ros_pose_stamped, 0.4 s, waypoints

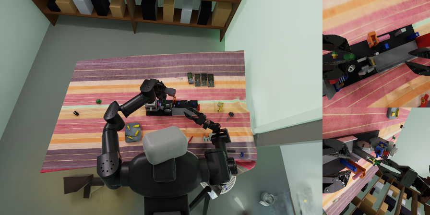R 399 -196 95, 61 78 -17, 74 -47 49, 29. L 485 -30 127, -12 -24 -96, -90 44 0, 15. Camera 66 0 1286, 30 0 -96, -5 -100 -2
right_pose: {position: {x: 0.3987, y: -0.1961, z: 0.0950}, orientation: {x: -0.578, y: -0.499, z: -0.633, w: 0.126}}
right_gripper: {position: 0.0290}
left_pose: {position: {x: 0.4846, y: -0.0298, z: 0.1265}, orientation: {x: 0.524, y: -0.841, z: 0.071, w: 0.113}}
left_gripper: {position: 0.0149}

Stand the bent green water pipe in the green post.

right_gripper: {position: 0.0283}
left_pose: {position: {x: 0.4838, y: -0.0294, z: 0.1164}, orientation: {x: 0.522, y: -0.843, z: 0.069, w: 0.112}}
left_gripper: {position: 0.0000}
